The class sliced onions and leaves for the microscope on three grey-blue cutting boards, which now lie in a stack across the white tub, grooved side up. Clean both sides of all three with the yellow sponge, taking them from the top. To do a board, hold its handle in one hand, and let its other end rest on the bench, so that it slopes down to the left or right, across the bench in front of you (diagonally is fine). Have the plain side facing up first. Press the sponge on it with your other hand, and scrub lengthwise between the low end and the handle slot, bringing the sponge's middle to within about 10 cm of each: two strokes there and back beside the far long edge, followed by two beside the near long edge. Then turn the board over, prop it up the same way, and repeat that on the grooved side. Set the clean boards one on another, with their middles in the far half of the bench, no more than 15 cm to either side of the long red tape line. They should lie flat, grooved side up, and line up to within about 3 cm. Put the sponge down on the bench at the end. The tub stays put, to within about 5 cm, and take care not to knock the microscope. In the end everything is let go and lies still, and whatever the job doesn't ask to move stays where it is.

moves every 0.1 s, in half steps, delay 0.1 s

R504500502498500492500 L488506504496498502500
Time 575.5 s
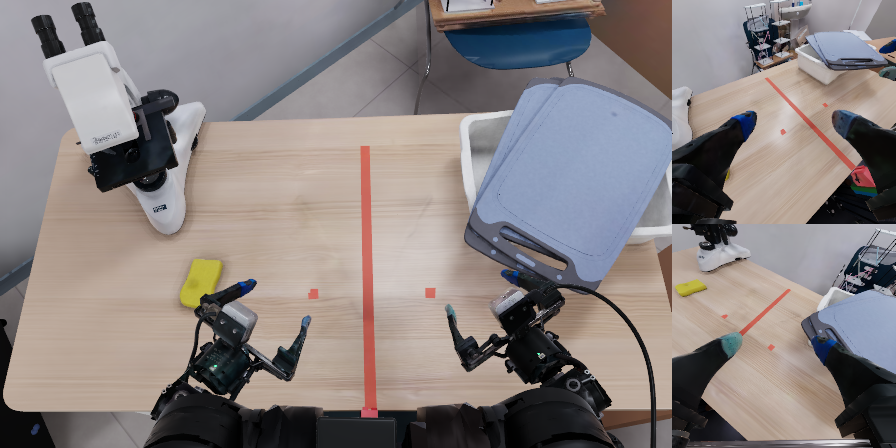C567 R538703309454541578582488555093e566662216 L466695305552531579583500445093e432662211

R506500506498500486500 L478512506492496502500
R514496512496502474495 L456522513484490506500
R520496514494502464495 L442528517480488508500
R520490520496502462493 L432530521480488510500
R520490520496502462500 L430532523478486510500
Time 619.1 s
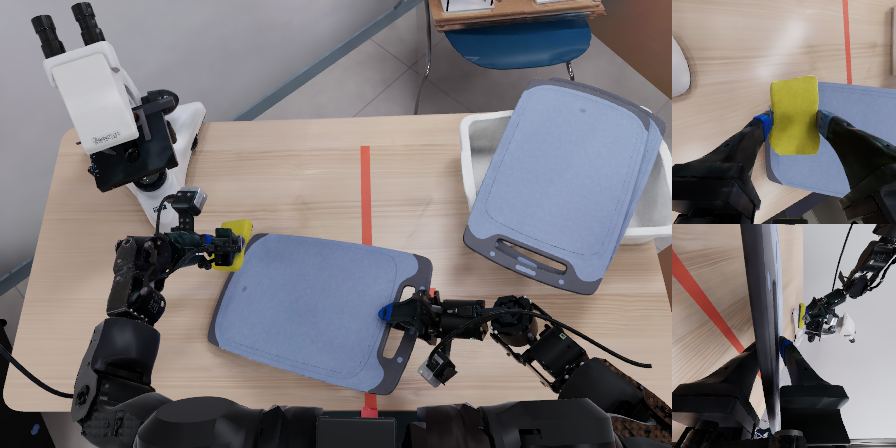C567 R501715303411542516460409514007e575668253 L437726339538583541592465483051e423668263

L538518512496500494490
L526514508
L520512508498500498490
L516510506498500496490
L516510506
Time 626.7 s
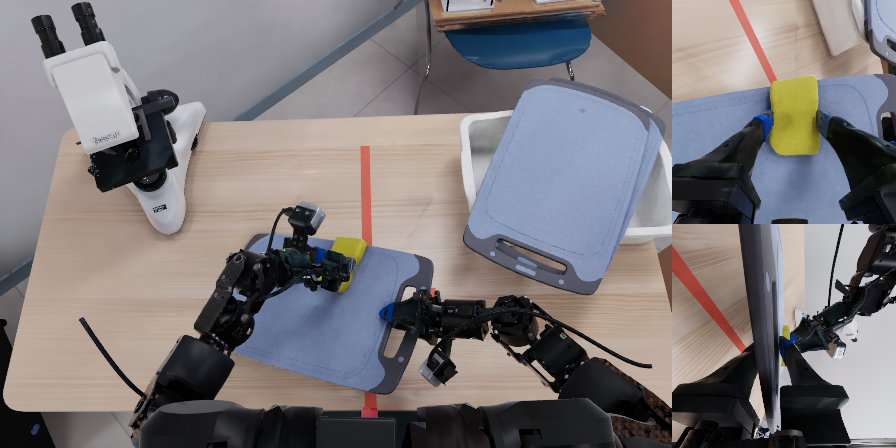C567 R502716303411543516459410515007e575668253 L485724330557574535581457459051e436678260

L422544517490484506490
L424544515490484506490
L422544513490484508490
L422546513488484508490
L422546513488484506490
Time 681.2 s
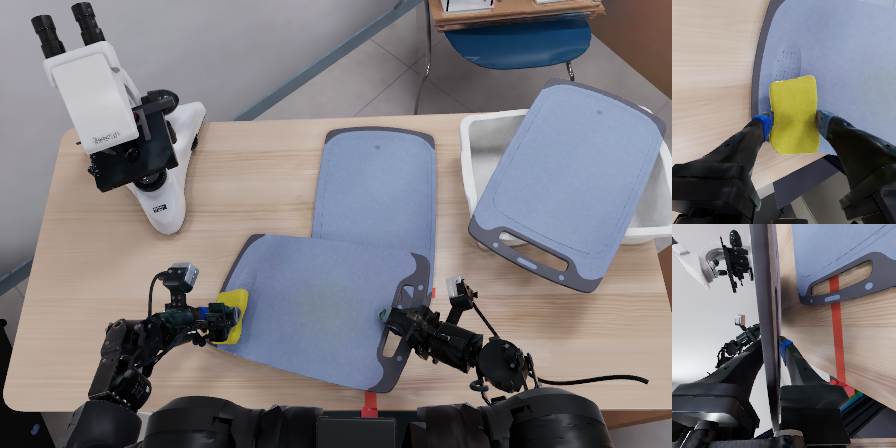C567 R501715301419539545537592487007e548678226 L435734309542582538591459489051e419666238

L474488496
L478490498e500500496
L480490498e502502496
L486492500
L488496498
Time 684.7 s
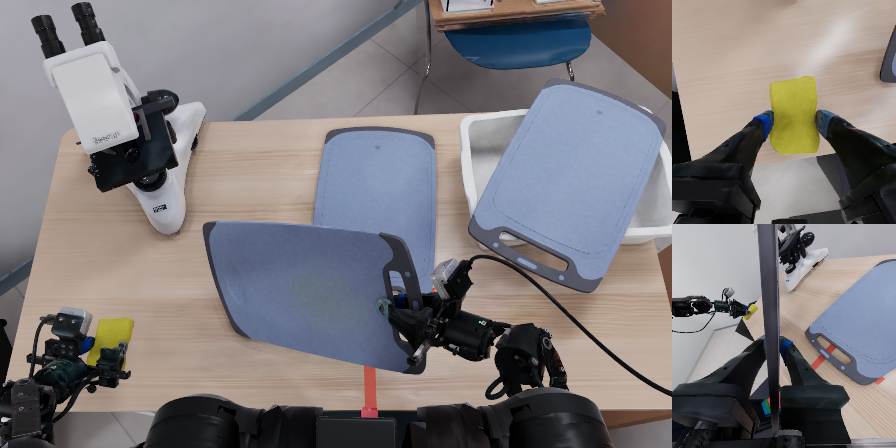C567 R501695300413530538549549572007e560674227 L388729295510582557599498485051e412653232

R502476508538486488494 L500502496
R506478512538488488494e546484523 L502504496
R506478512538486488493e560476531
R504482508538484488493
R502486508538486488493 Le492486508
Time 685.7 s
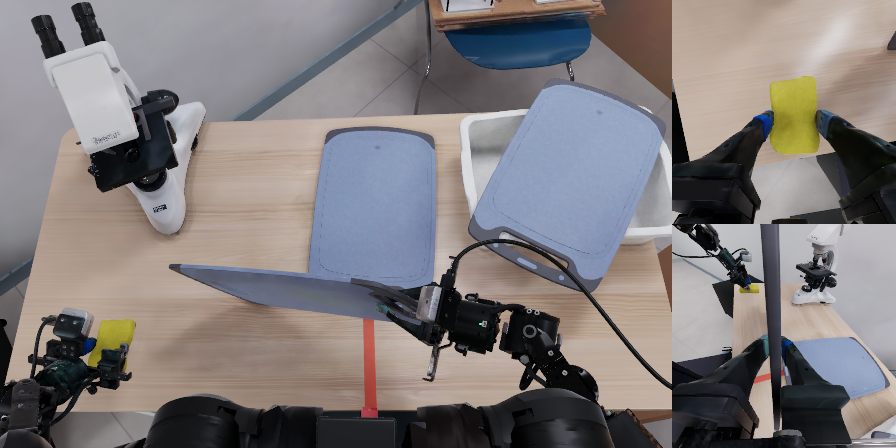C567 R501691300409530528523483596008e574667237 L388730295510582556599499484051e410650234

R504508514536488490493e528478536
R504512512538486488493 Le494488510
R504514514538488488493 Le492486510
R504514514538488490494 L504500504
R504516514538488492494e514488528 L510498510498500498490
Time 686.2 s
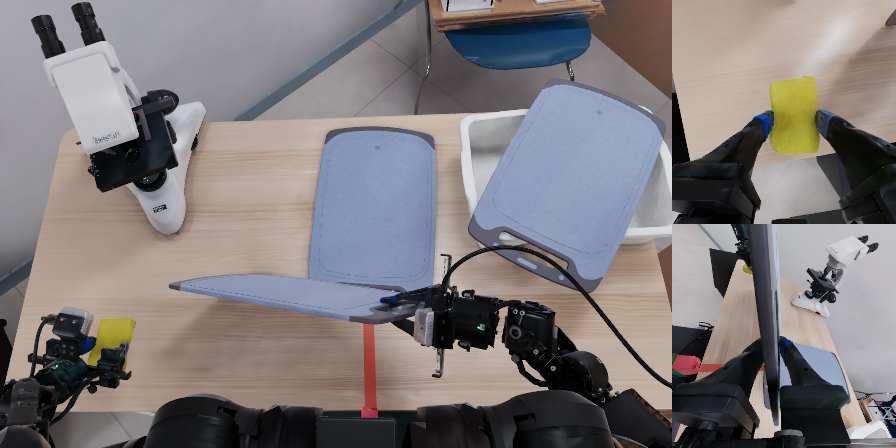C567 R501696301409534523504450587007e578665243 L388730295510582556599499484051e409648236

R502518512538486492494e512488530 L524490528496500494490
R502518510538484492494 L535482544496500492490
R500524510538486492494 L543474556498502490490
R500528510538486492494 L545474559498502490490
R500530510536486492494 L547474561498502490490
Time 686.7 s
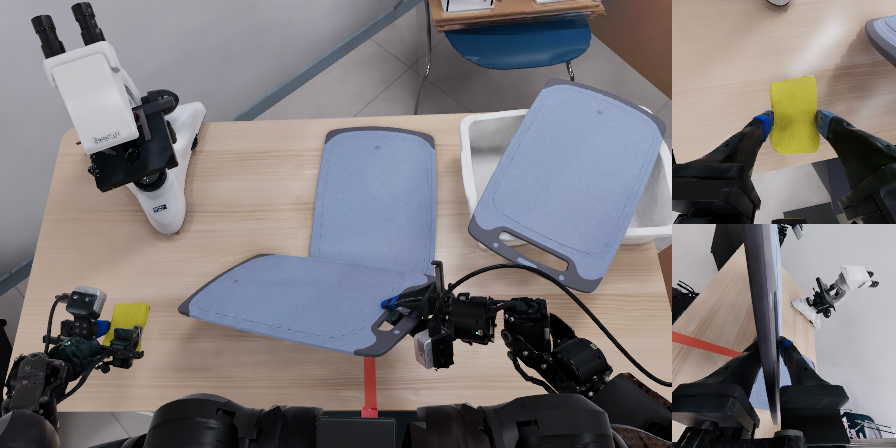C567 R502702302409537521486428568007e579664247 L395727303515584552598492484051e409648238

R500532510536486490494 L549474561498502490490
R500534508536486490494 L549476557496502490490
R500536508536486490494 L551478557496500488490
R502534508534486488494 L553482557496500488490
R502530506534486488494 L555486555496502488490
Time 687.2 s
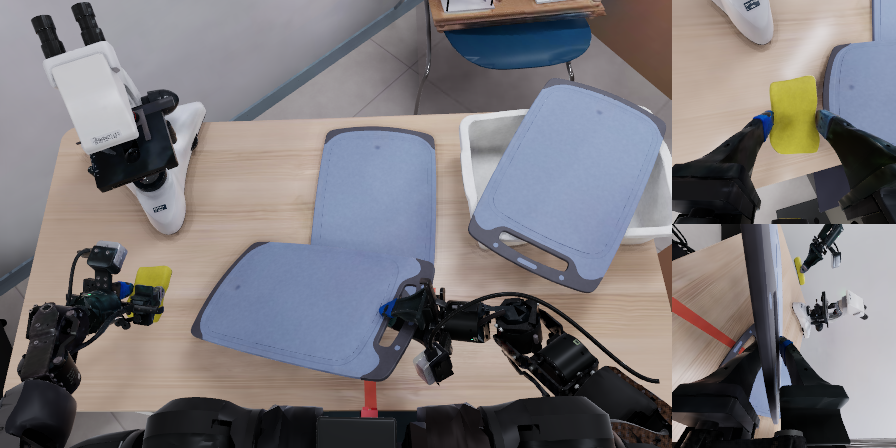C567 R501711302410540519468412535007e577666250 L406721319522585548597484484051e411653245

R502524506532486490494 L561496551496502486490
R502520506528488492494 L563504547498500486490
R500510506516494494494 L565512543496500488490
R500504506508498498494 L564516539494500490490
R500502506 L564514541494502488490
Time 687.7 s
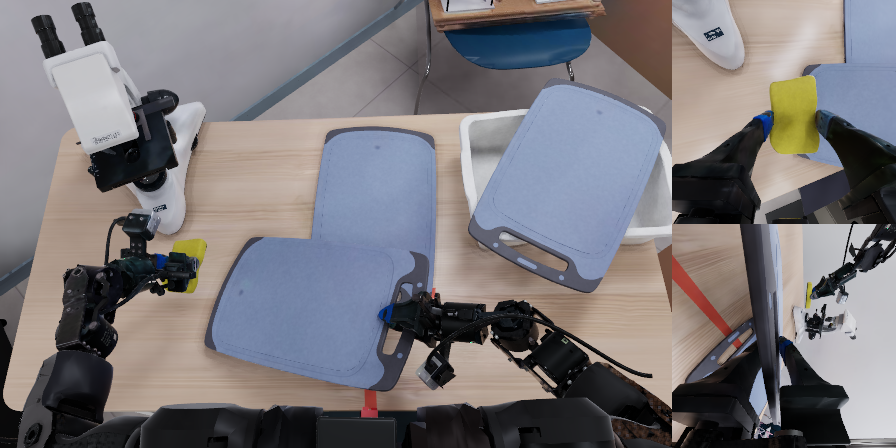C567 R501715303411542519460410516007e576667252 L420721329530584546595475483051e415661253

R500500506 L564516539494502488490
R502500506 L562516539494500490490
R502500504 L560518535494500490490
R502500504 L540512522496502494490
R502500504 L532514516496502496490
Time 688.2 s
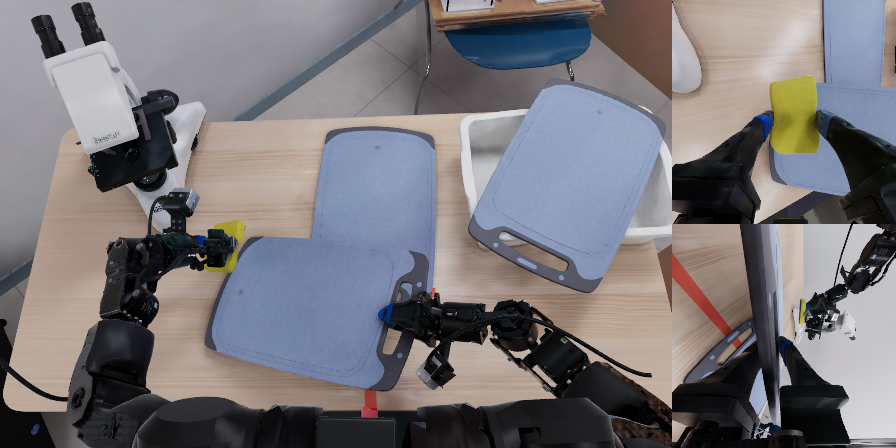C567 R501715303411542519460410515007e576668252 L435725338538582542592466483051e422667263

R502500504 L530518512496500496490
L536518512496500494490
L528516508496500496490
L520512508496500496490
L518510506
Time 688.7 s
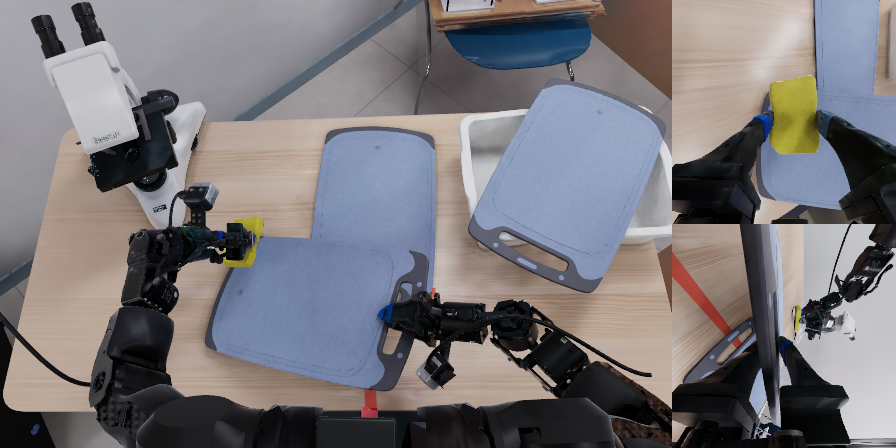C567 R501715303411542519460410514007e576668252 L442728342542582539591461484051e427669267

L516510504
L514510502
L512510504498500498490
L514508504
L512506504
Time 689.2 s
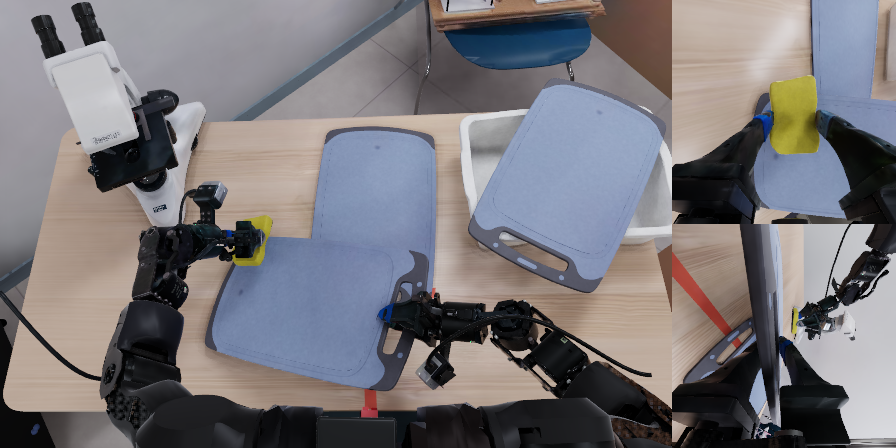C567 R502715303411542519460410514007e576668252 L446730343543582538590460485051e429670269

L506504500
hold
hold
L498504498
L498504498
hold
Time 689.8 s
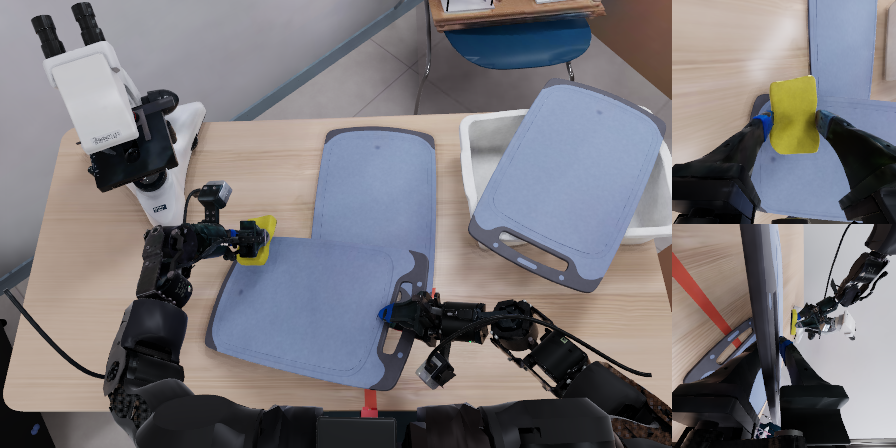C567 R502715303411542519460410514007e576668252 L447731343543582538590460484051e430670270

hold
hold
hold
hold
L500526486496492500490
L500550470494486502490
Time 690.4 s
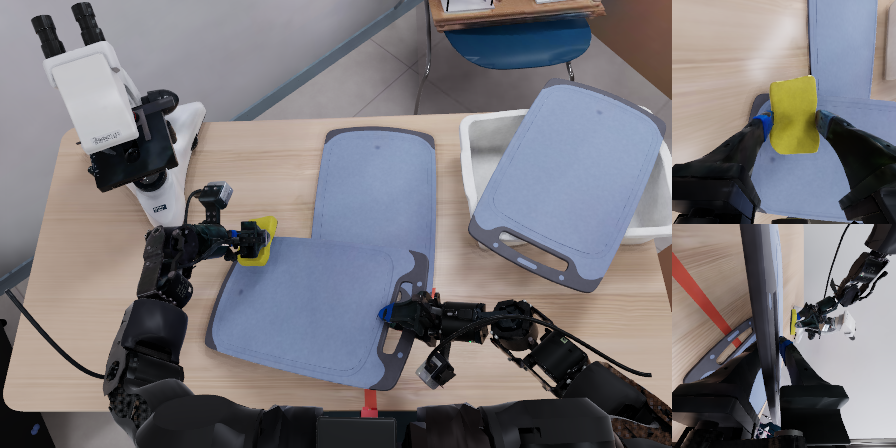C567 R502715303411542519460410514007e576668252 L447731343542581539590460486051e430671269

L508562466492490502490
L520558476
L544518483502508498490
L562488479504514496490
L578474473504518496490
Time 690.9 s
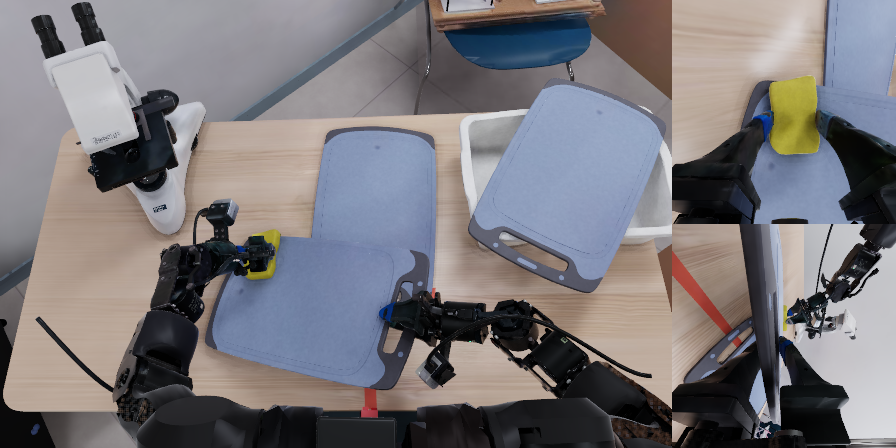C567 R502715303412543520460410515007e576668252 L451738339540582541591461488051e432673266

L580476467502518496490
L580476465502520496490
L576478465502520496490
L576478465502520496490
L576478465504518498490
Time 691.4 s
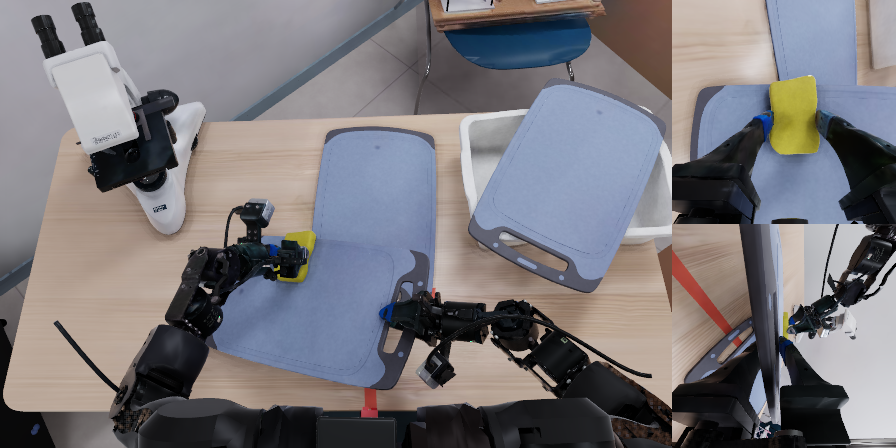C567 R502715303412543520460410515007e576668252 L466731335547579539588460476051e431675262

L576478467504518498490
L580476465502520496490
L580476465502520496490
L578476467502518496490
L578476467502518496490
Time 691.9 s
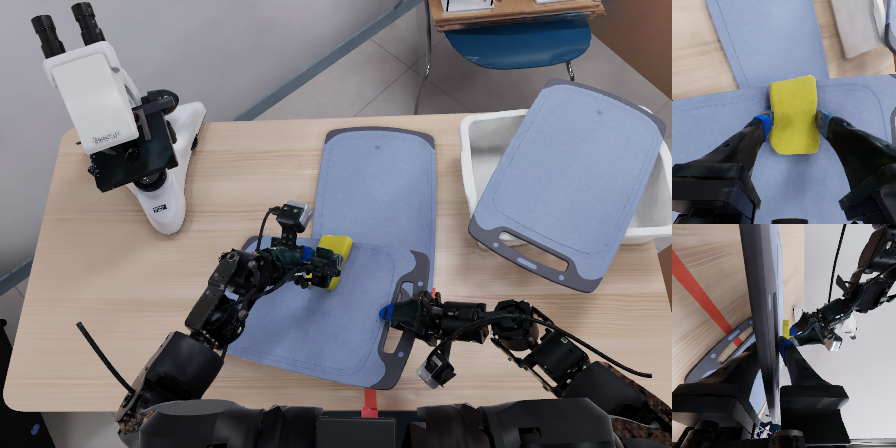C567 R502716303412543520460410515007e576668252 L483724330552577537584460463051e433676260

L578474465504520496490
L578472465504520496490
L524496484498508498490e516510494
L472520500494496500490e502504490
L436538513490486502490
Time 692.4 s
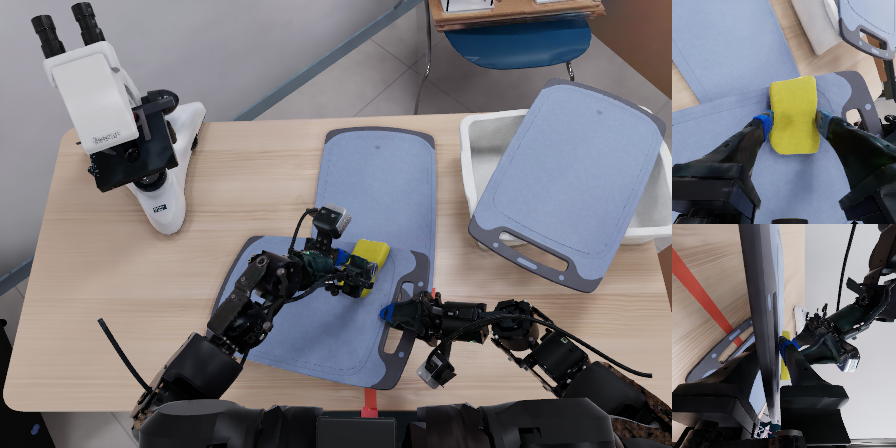C567 R502716303412543520459410515007e576668252 L496718326559574534578459453051e436678261

L424544515490482506490
L422546513490482506490
L428542511490484504490
L426542511490486506490
L424544513488486506490
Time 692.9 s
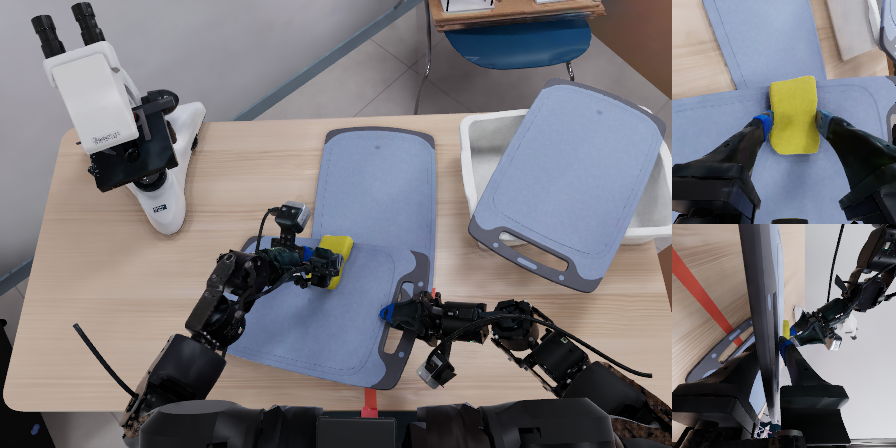C567 R502716303412543520459410515007e576668252 L480725331554576537584457465051e434677260

L422544513488484506490
L422546513490484506490
L424546511490484508490
L424544509488484508490
L424544507488484506490
